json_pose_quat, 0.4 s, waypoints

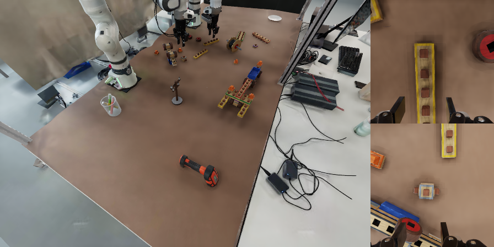R 223 -116 155, 0 -1 -100, 97 -23 0, 48. L 312 269 72, 0 1 -100, -87 49 1, 55. Camera 821 -1087 765, -29 48 -83, 87 49 -2
{"right": {"position": [0.223, -0.116, 0.155], "rotation": [0.005, 0.785, 0.620, -0.004], "gripper": 0.048}, "left": {"position": [0.312, 0.269, 0.072], "rotation": [0.001, 0.505, -0.863, -0.004], "gripper": 0.055}}

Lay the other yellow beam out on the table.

{"right": {"position": [0.223, -0.115, 0.154], "rotation": [0.004, 0.784, 0.621, -0.002], "gripper": 0.047}, "left": {"position": [0.315, 0.269, 0.029], "rotation": [0.002, 0.508, -0.861, 0.000], "gripper": 0.054}}
